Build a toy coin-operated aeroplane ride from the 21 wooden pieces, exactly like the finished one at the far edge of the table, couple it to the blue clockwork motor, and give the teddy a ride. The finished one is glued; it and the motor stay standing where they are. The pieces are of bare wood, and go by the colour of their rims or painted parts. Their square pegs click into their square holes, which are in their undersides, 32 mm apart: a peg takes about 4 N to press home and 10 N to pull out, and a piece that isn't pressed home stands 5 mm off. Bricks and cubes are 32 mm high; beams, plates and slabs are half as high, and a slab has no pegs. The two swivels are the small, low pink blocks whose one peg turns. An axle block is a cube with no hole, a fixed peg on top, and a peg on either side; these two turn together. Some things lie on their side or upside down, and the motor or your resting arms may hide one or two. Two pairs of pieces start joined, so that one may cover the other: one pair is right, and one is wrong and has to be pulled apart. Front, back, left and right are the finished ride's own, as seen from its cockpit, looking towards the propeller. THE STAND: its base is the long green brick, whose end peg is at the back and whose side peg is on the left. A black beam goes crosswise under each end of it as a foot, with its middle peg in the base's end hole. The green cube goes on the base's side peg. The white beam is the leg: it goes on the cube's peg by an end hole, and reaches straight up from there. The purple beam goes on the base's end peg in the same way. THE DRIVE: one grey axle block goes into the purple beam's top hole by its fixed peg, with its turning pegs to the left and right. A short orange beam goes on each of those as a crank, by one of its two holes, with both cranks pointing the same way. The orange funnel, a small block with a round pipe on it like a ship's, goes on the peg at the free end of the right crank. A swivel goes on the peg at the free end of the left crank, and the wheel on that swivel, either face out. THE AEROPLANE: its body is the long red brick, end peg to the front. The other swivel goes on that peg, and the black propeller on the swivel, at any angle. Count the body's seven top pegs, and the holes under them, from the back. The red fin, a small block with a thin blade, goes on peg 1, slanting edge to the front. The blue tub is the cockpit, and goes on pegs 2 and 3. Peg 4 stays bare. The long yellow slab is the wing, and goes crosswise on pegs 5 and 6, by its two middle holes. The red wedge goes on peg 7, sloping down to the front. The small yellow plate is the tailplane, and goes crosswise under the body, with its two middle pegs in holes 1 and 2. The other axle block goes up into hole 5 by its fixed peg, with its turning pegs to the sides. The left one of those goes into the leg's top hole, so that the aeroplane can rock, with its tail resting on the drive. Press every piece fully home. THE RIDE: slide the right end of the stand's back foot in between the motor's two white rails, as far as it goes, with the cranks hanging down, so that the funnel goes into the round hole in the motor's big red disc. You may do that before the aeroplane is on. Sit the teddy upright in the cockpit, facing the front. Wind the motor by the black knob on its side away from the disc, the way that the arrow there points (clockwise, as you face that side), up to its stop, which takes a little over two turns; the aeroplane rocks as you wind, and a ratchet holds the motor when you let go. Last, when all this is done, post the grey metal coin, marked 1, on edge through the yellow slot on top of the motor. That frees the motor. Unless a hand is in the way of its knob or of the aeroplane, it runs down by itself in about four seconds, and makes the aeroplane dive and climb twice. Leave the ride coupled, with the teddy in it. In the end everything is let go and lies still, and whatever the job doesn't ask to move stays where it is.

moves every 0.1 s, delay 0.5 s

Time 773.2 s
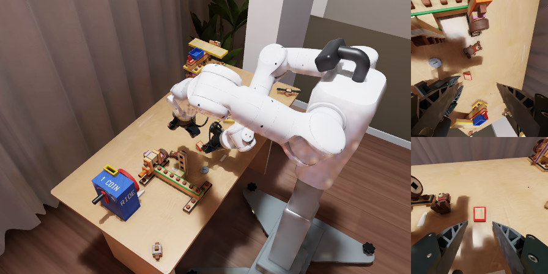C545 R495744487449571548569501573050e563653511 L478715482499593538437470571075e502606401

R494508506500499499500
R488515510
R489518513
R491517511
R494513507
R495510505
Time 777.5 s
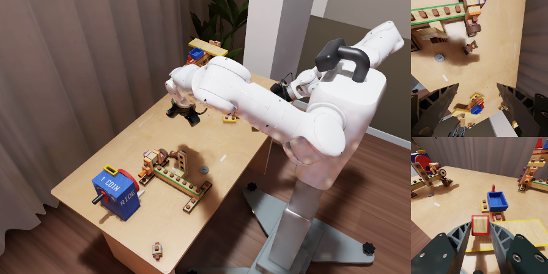C545 R558729530420559505509503600030e670638528 L479700483499592538437470571075e506598396

R514512495500496498490e416468540
R508510493499496498490e424476535
R503510490498496499490e434483529
R499510486498496499490e446492523
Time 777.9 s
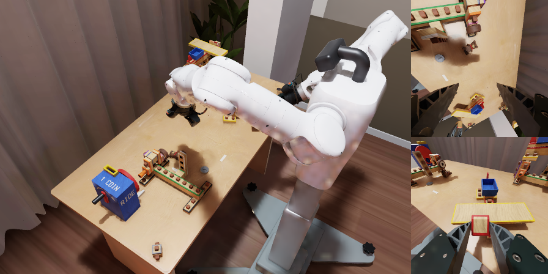C545 R571734535421561504505499600030e667629529 L479700483499592538437470571075e506598396

R497510484497496499490e462499516
R499509488498497499490
R501504498
R498499502
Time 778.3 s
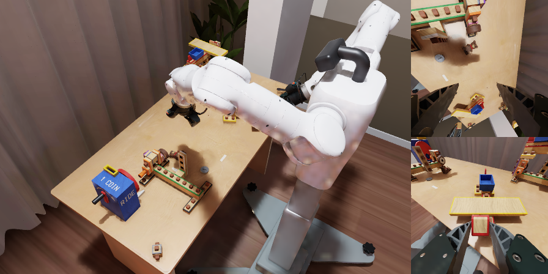C545 R576735537422562505504498600030e659622533 L479700483499592538437470571075e506598396

R497498502
R497498502
R497498502
R498498502
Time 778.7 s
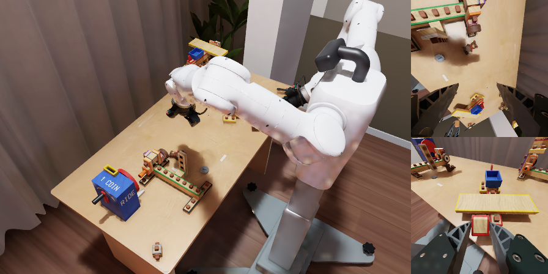C545 R576738533422563500501500600030e646620539 L479700483499592538437470571075e506598396

R498499501
R499499501
hold
hold
hold
